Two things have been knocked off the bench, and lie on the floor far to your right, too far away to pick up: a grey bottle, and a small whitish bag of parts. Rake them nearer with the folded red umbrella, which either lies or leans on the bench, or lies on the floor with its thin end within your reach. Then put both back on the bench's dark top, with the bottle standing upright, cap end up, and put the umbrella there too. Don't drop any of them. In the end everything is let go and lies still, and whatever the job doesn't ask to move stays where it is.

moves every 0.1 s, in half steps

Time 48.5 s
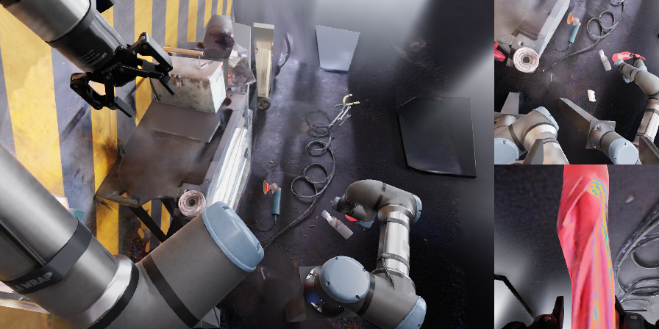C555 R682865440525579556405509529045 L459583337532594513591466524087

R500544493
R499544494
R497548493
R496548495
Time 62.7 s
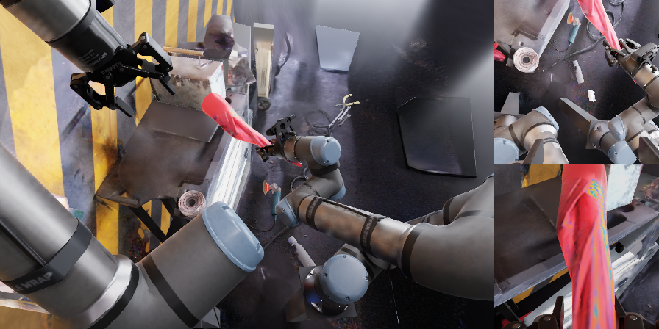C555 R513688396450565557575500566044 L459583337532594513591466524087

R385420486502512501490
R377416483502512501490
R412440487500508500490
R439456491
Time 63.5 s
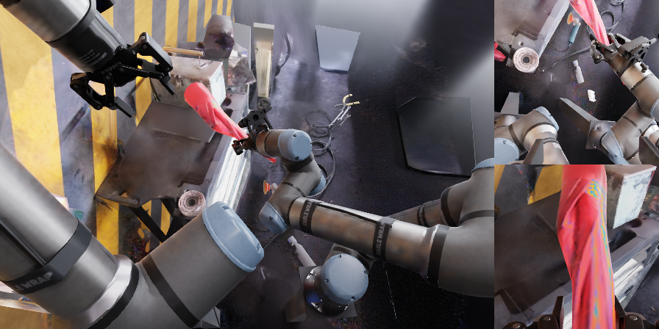C555 R493675394453565560579500561044 L459583337532594513591466524087

hold
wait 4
R494502506
R471508519
R435520541
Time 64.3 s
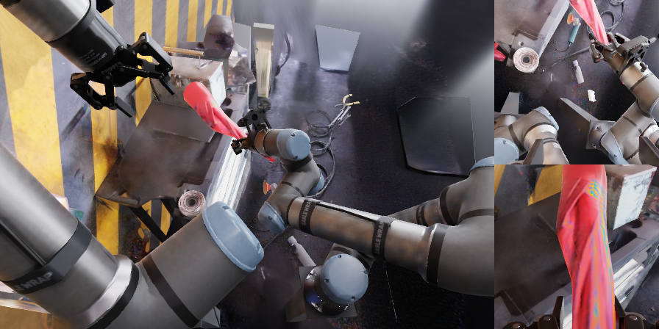C555 R492675395453564561579500561044 L459583337532594513591466524087

R395536564
R354562586
R323592601
R302626611
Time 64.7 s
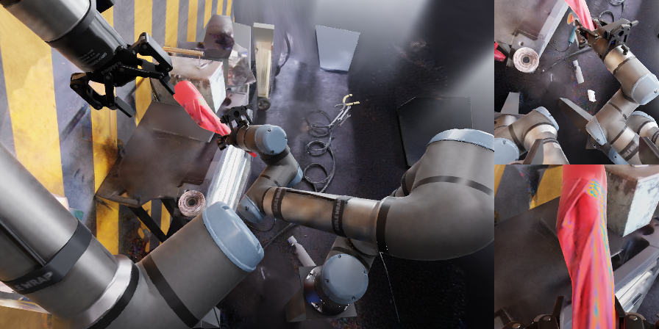C555 R476681404453564561579500561044 L459583337532594513591466524087

R343608585
R339634583
R344656579
R342680575
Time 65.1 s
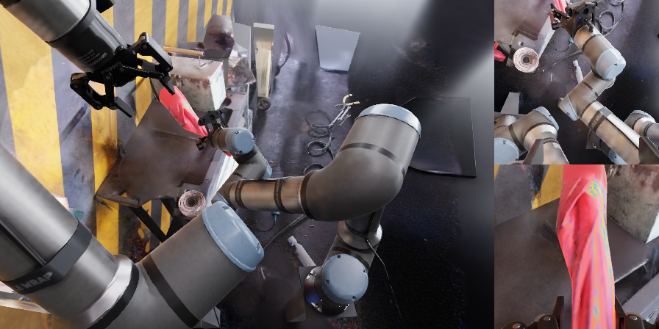C555 R459694413453564561579500561044 L459583337532594513591466524087

R352690567
R375680554
R410644538
R442600522
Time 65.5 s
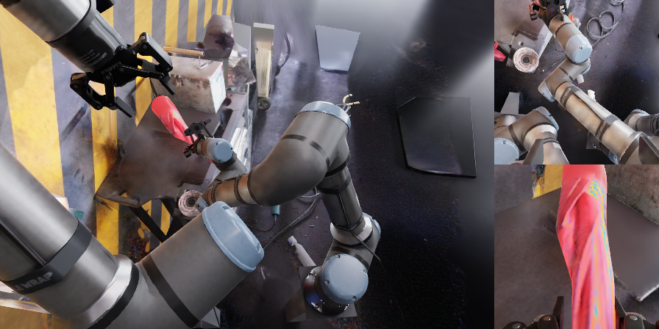C555 R441717422453564561579500561044 L459583337532594513591466524087

R468560512
R484532506
R492516502
R497508501
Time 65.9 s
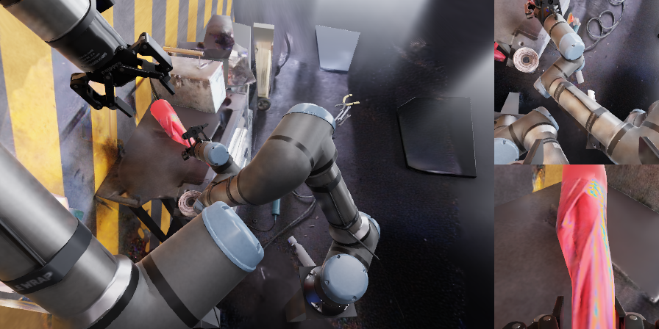C555 R438722423453564561579500561044 L459583337532594513591466524087

R498506499
hold
hold
hold
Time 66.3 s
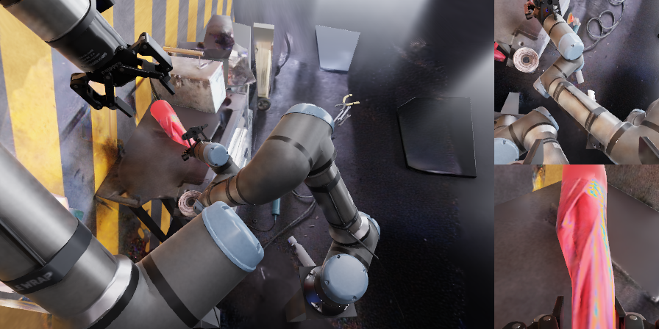C555 R438723423453564561579500561044 L459583337532594513591466524087

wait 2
R500500500
R502502501
R500504500
R500506500
R500508500
R500510500
R500510500
R502510501
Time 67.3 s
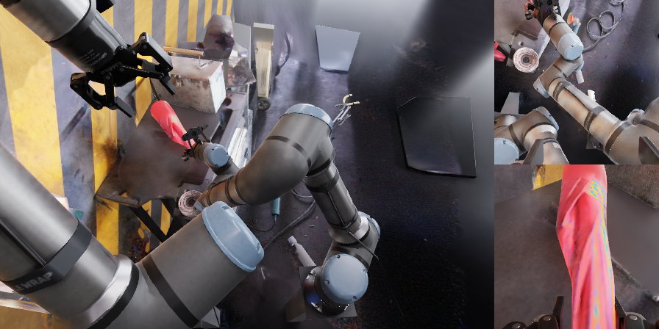C555 R438724423453564561579500561044 L459583337532594513591466524087

R502510501
R502508501
R500508500
R500508500
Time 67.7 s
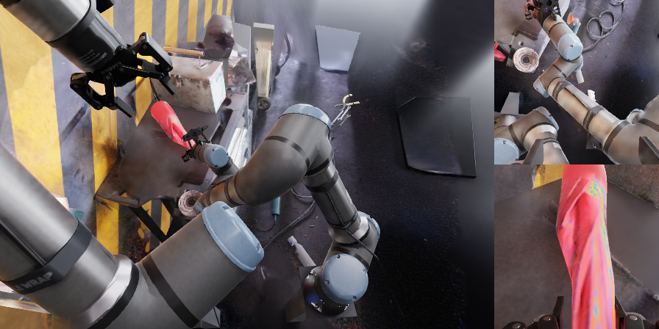C555 R438725423453564561579500561044 L459583337532594513591466524087

R500508500
R500508500
R500508500
R502508501
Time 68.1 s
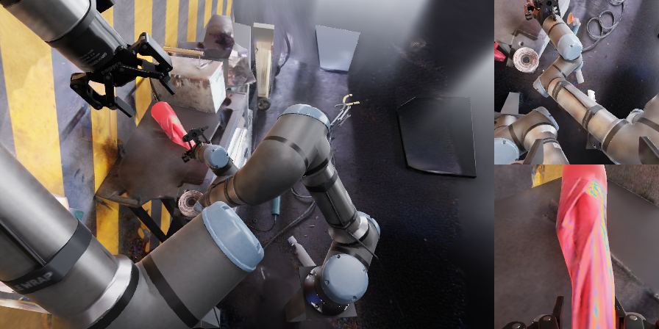C555 R438725423453564561579500561044 L459583337532594513591466524087

R502508501
R502510501
R500510500
R500508500
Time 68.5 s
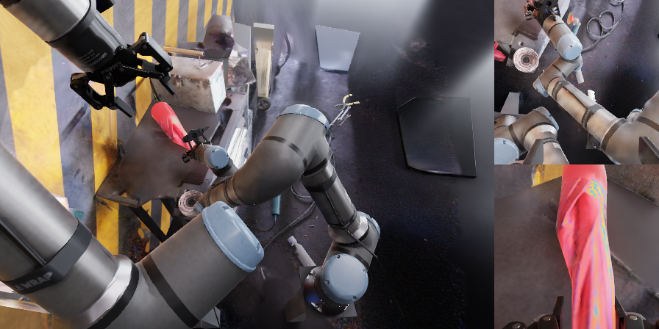C555 R438726423453564561579500561044 L459583337532594513591466524087

R502508501
R502508501
R502510501
R502510501
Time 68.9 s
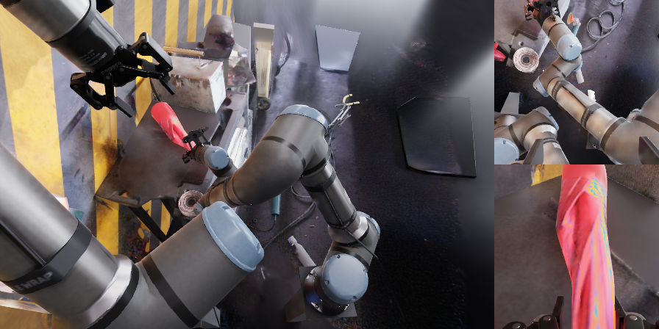C555 R438727423453564561579500561044 L459583337532594513591466524087

R500510500
R500510500
R500510500
R500510500
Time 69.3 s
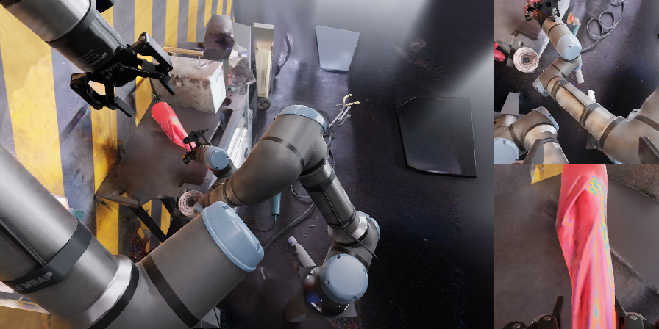C555 R438728423453564561579500561044 L459583337532594513591466524087

R500510500
R500508500
R500500500
R500500500
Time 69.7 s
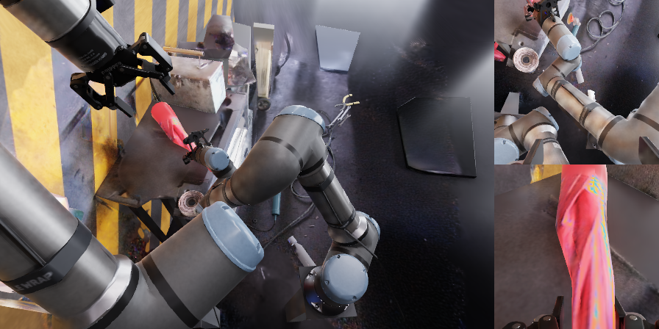C555 R438729423453564561579500561044 L459583337532594513591466524087

hold
hold
R500500500500500500524
R500500500500500500524
R500500500500500500524
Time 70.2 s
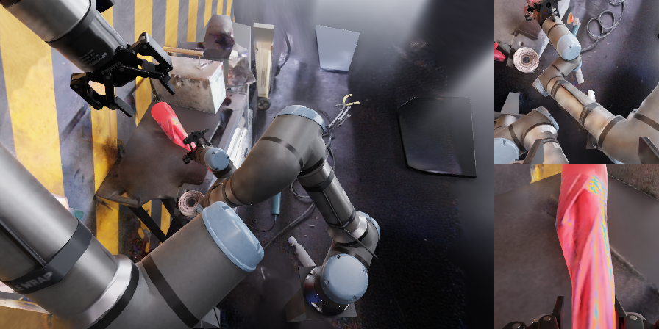C555 R438729423453564561579500561044 L459583337532594513591466524087

R500500500500500500524
R500500500500500500524
R500500500500500500509
hold
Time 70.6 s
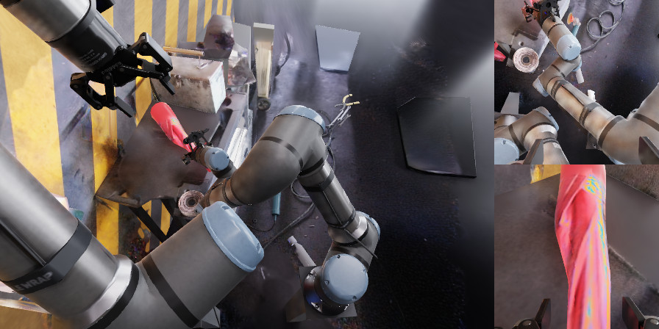C555 R438729423453564561579500561068 L459583337532594513591466524087

hold
hold
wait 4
R500454500
R502410501
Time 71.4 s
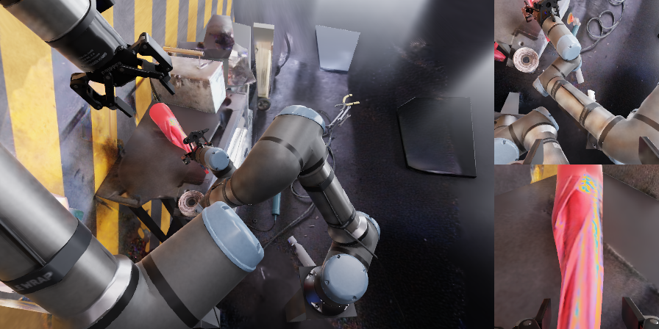C555 R438728423453564561579500561068 L459583337532594513591466524087

R521376502491506496500
R538354504484512492500
R564368504473520487507
R583388505464528481507
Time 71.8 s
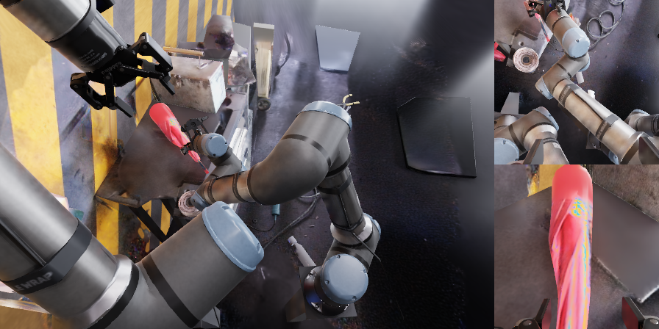C555 R441713423458569559582501558068 L459583337532594513591466524087

R598408505459532478511
R605420505455534477511
R608426504455536477512
R610428504453536476508
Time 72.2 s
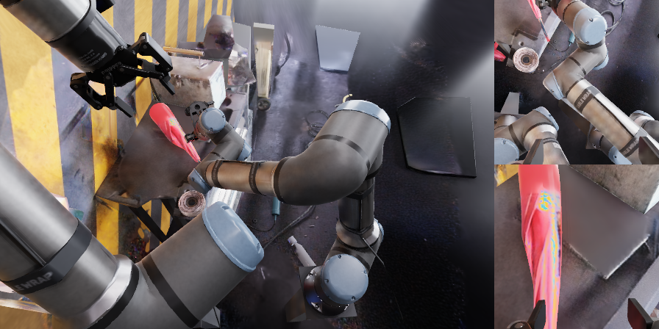C555 R451704424471581551588502547076 L459583337532594513591466524087

R610430504453536476510
R611430502453536476508
R585446502464528481506
R560462499476520489500
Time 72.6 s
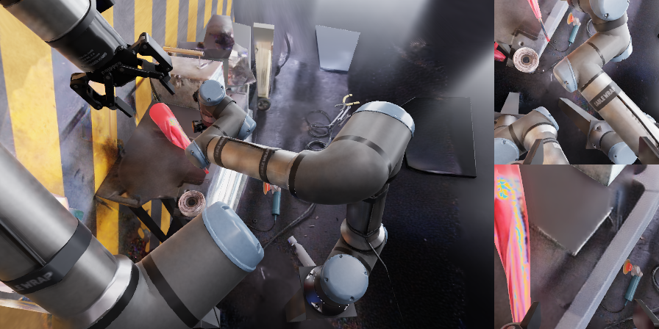C555 R465696425487592537595501532085 L459583337532594513591466524087

R536476500486512493500
R517486499492506497500
R510492499
R504494501
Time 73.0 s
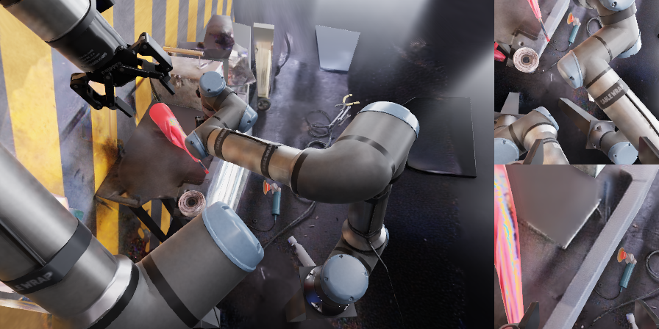C555 R468694425490594533596500529087 L459583337532594513591466524087

R503496499
hold
hold
hold
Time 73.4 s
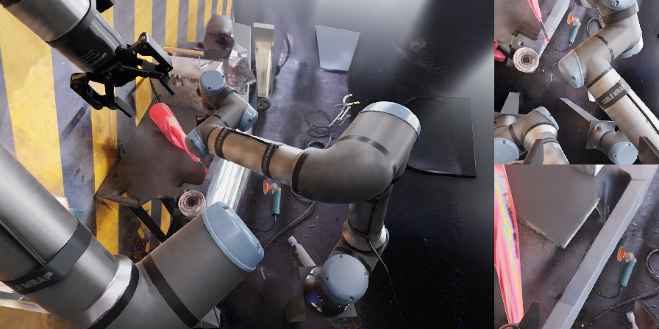C555 R469693425490594532596500528087 L459583337532594513591466524087

hold
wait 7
R501504506
R508518520501500498500
R522540543501500496500
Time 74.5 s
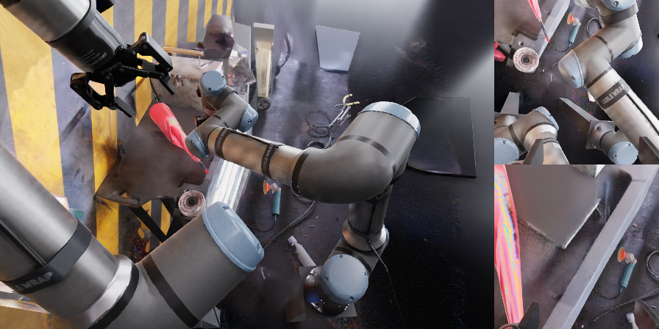C555 R469694425490594533596500529087 L459583337532594513591466524087

R539568574500500493500
R562600606498500489500
R588632635496500488500
R617668660496500485500
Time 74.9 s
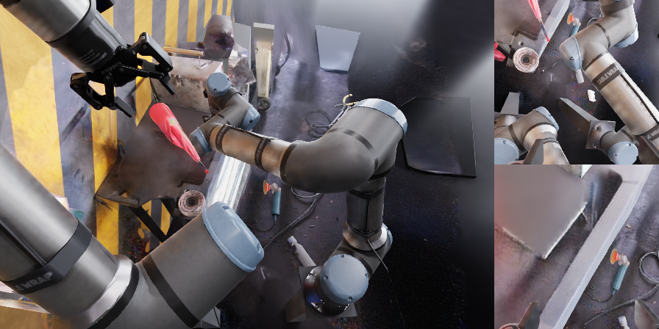C555 R475705436494595532596496529087 L459583337532594513591466524087

R599640629496500488500
R628666640494500487500
R661698648493500486500
R637664620493500488500
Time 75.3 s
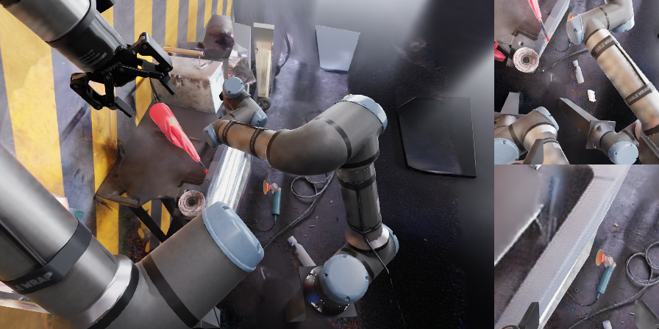C555 R490725454500595530595491529087 L459583337532594513591466524087

R678704630493500486500
R637654594495500489500
R686700602492500487500
R648656574494500491500
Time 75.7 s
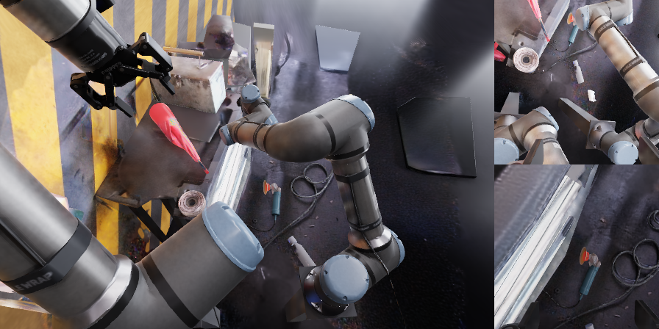C555 R509746467505596527595487530087 L459583337532594513591466524087

R706712580491500489500
R664666556491502492500
R726726554488500489500
R678676536491500492500
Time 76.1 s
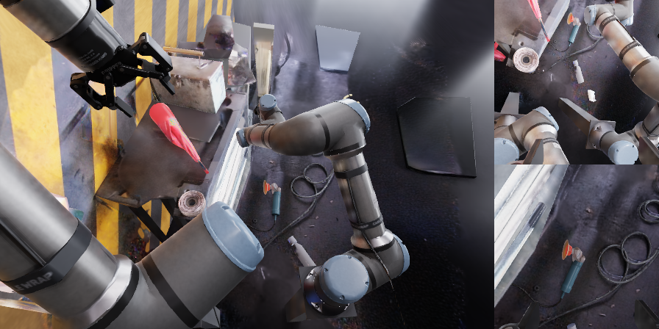C555 R531769475509597524594484530087 L459583337532594513591466524087

R741736524488500489500
R690686511490500493500
R644640504493500496500
R699692483489500495500
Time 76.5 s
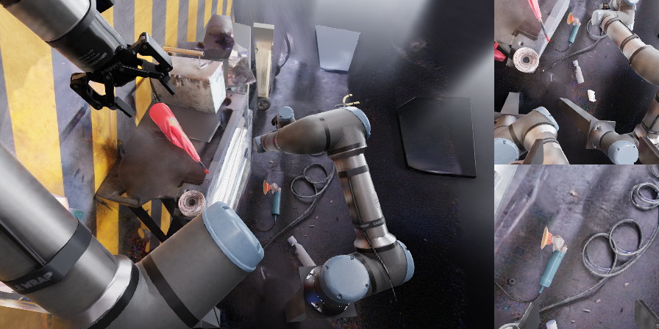C555 R554791477512597520593482531087 L459583337532594513591466524087

R655650483491500496500
R736728453487500494500
R690684456489500495500
R645642462492500497500
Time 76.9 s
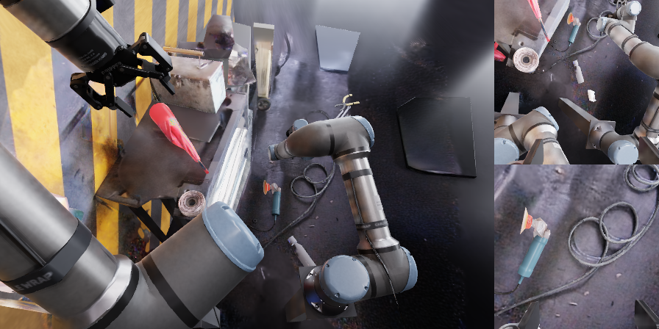C555 R577813473514598515593481532087 L459583337532594513591466524087

R695694423488500497500
R651654435492500497500
R722728379486500496500
R676684398489500498500
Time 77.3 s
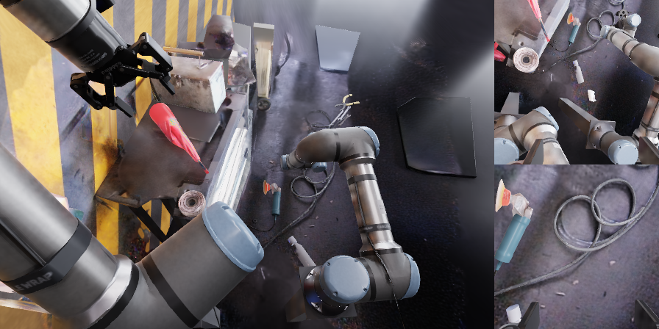C555 R598834465516598511593481533087 L459583337532594513591466524087

R634640418491500499500
R671688366488500499500
R631646390491500499500
R682714316486500500500
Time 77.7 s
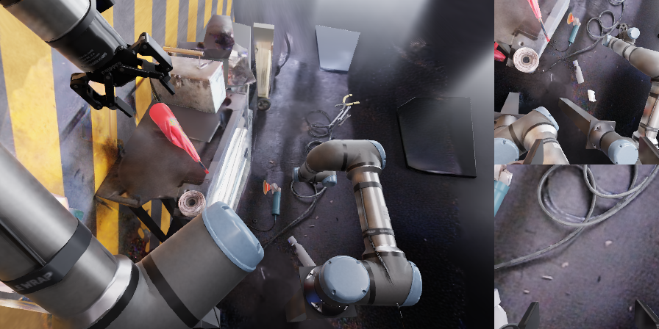C555 R617854452516598507592482534087 L459583337532594513591466524087

R642670347490500501500
R606628381492500502500
R627670323489500502500
R596632360492500502500
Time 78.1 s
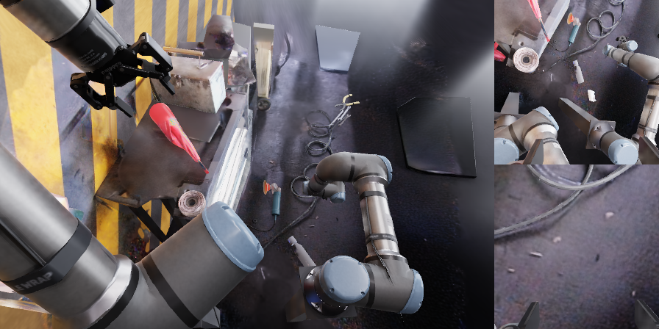C555 R633874434516599502592484535087 L459583337532594513591466524087

R624688277487500501500
R595650318489500502500
R605688248488498504500
R575644300491500503500
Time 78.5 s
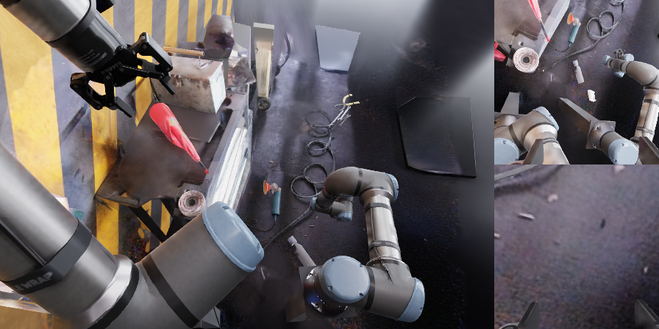C555 R644891414516599498592486535087 L459583337532594513591466524087

R573674241489498505500
R550632298492500504500
R541654244489500505500
R525616303492500504500
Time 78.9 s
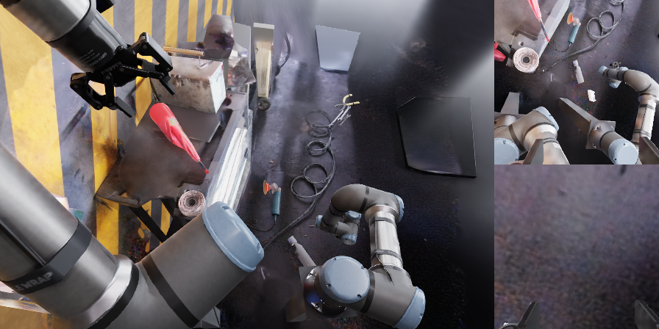C555 R653909386514599494592489536087 L459583337532594513591466524087

R511634255491500506500
R504600313492500504500
R489616271491500506500
R473620249492500509500
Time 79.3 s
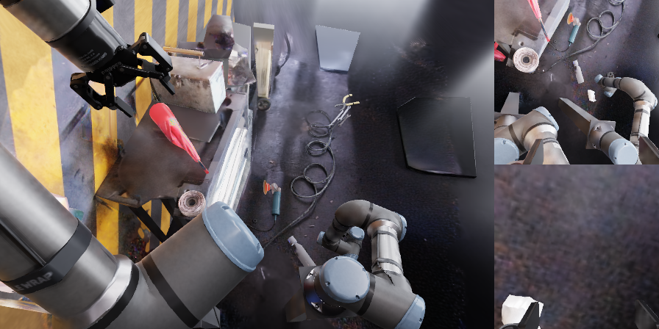C555 R654925357512599490593493537087 L459583337532594513591466524087

R473596295493500507500
R458596285493500507500
R447588294493500507500
R442580303494500508500
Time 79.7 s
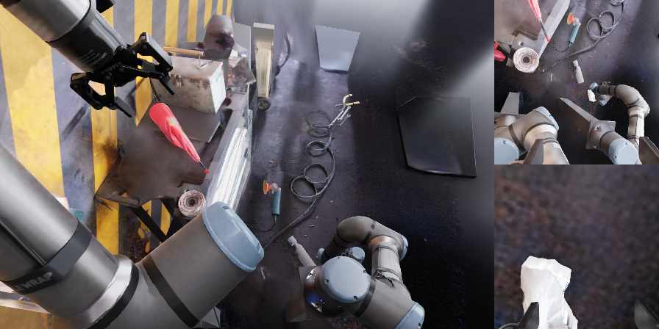C555 R650937331509599487593497537087 L459583337532594513591466524087

R442568327496500507500
R450550369497500505500
R466532415
R478520450
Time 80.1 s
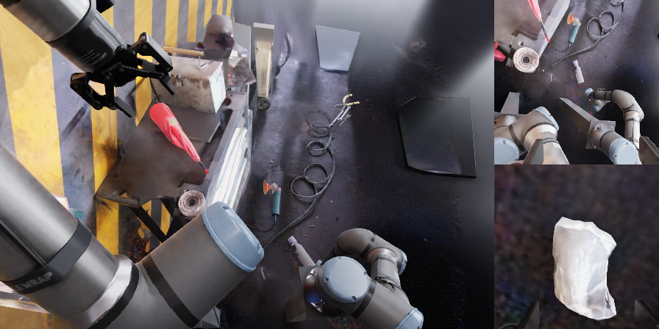C555 R644944314506599485593500538087 L459583337532594513591466524087

R489510473
R494506487
R497504493
R499502497
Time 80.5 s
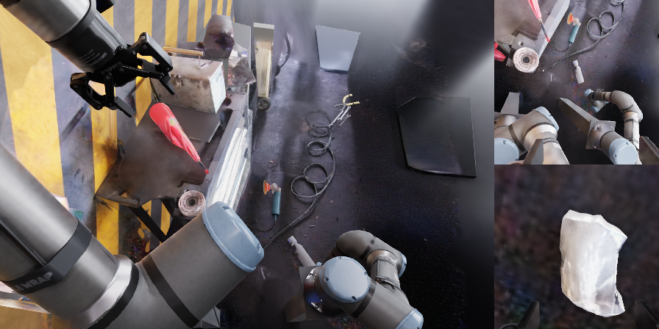C555 R643945311506599485593500538087 L459583337532594513591466524087

hold
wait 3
R504508508511496505500
R507514514521492509500
R508526520524492511500
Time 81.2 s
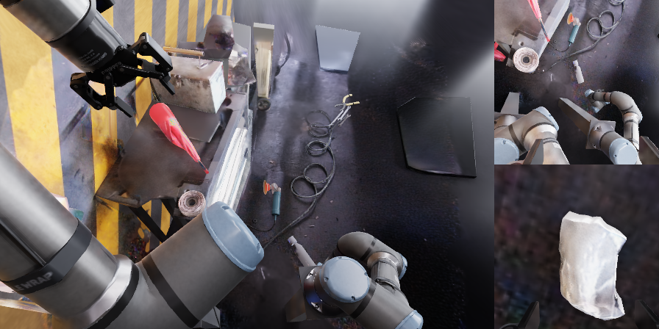C555 R644945312505599487592500538087 L459583337532594513591466524087

R507532522524492511500
R504538522521492509500
R503540521517494507500
R498544518511496505500
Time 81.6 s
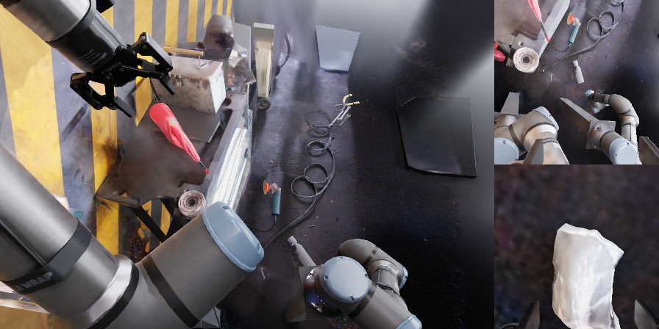C555 R644950314501600498591500541087 L459583337532594513591466524087

R497546515508498503500
R496546514
R494546513
R494548513
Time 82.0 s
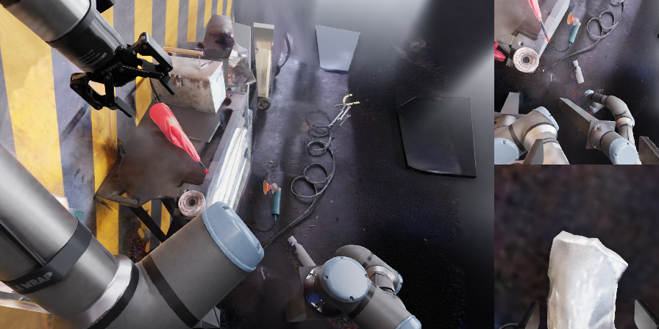C555 R644955316500600500591500542087 L459583337532594513591466524087

R493546514
R493534510
R496522507
R498512503
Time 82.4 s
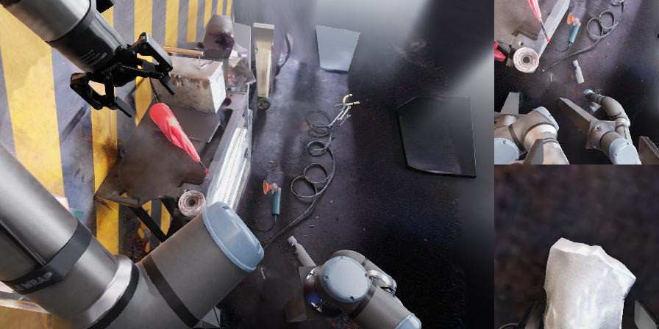C555 R644960317500600501591500542087 L459583337532594513591466524087

R499506502
R499502502499498502460
R499502502499498502460
R499500502500498500460
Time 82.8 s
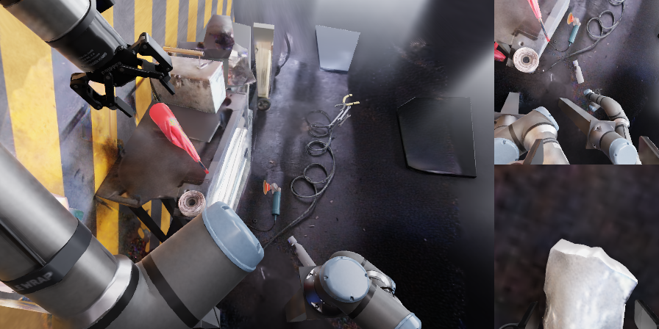C555 R643961318500600500591500542082 L459583337532594513591466524087

hold
R500498500500500500460
R498498499500500500460
R499498497500500500460
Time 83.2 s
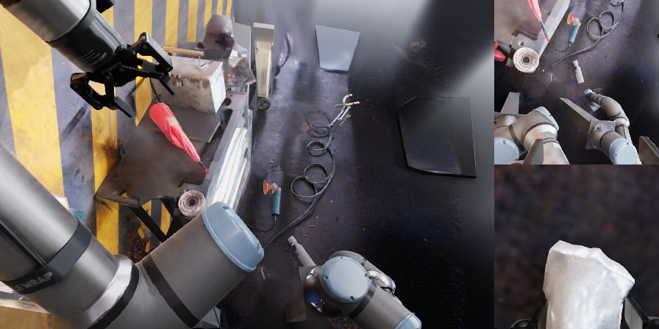C555 R643961318500600500590500543072 L459583337532594513591466524087

R499500497500500500460
R501500498
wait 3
R502464501
R502430501
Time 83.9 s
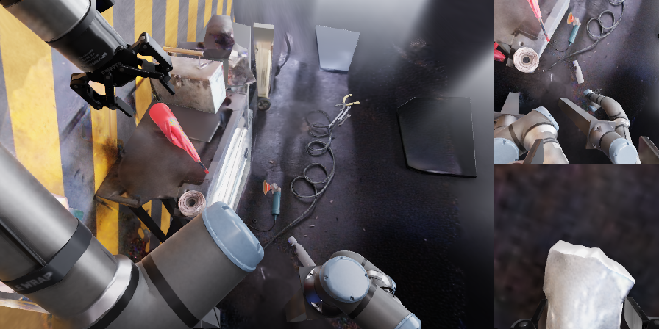C555 R643960317500600500590500543072 L459583337532594513591466524087

R502396501
R502372504
R501394503
R502424501500500500460
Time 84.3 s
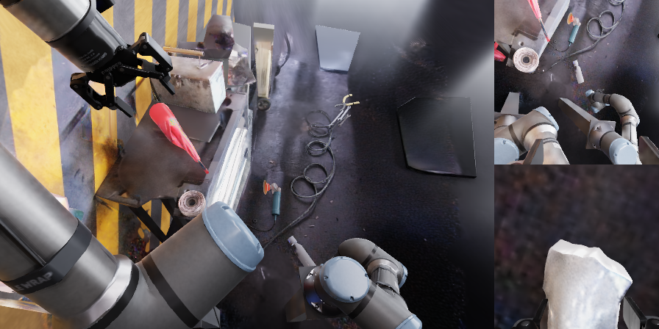C555 R643947317500600500590500543070 L459583337532594513591466524087

R502454501500500500460
R502476501500500500460
R501488503
R502494504
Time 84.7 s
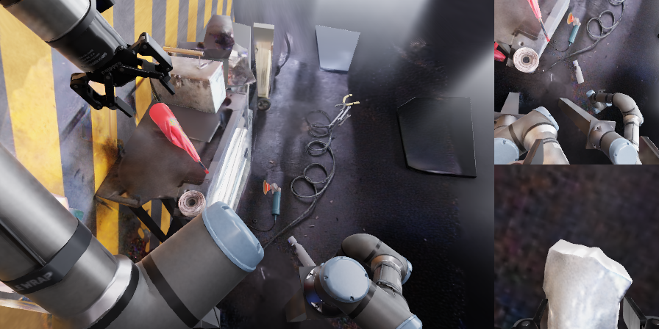C555 R643943317500600500590500543070 L459583337532594513591466524087

R502498504
hold
hold
hold
hold
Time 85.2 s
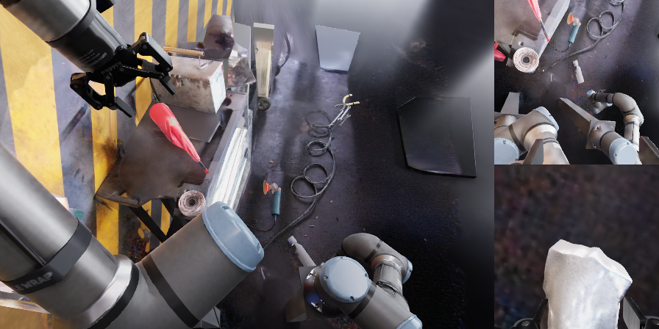C555 R643943318500600500590500543070 L459583337532594513591466524087

hold
hold
R496502495
R496500495
